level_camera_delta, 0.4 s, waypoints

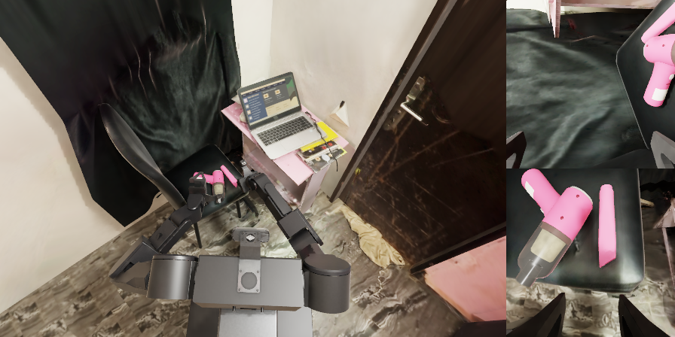R -53 1189 652, -48 77 43, 79 16 59, 41. L -222 1078 584, 5 34 94, -2 94 -34, 99. Camera 1110, 0 85 52, 100 0 0

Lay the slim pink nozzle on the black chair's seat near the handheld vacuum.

R504500501500501500501 L500500500500500500499
